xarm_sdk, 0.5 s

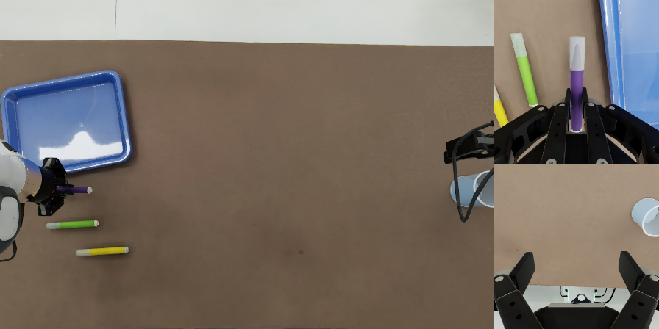R 538 -388 322, -8 3 -100, 1 -100 -3, 88. L 501 439 71, -2 -1 -100, 100 -1 -2, 15. Camera 444 12 865, 15 -2 -99, 0 -100 2
right.set_servo_cartesian([538.4, -387.9, 321.8, -178.4, 4.8, 0.7])
right.set_gripper_position(850)
left.set_servo_cartesian([501.3, 439.3, 70.7, -178.8, 0.5, 89.5])
left.set_gripper_position(150)

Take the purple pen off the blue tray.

left.set_servo_cartesian([484.7, 436.2, 42.2, -179.6, -0.1, 93.3])
left.set_gripper_position(0)
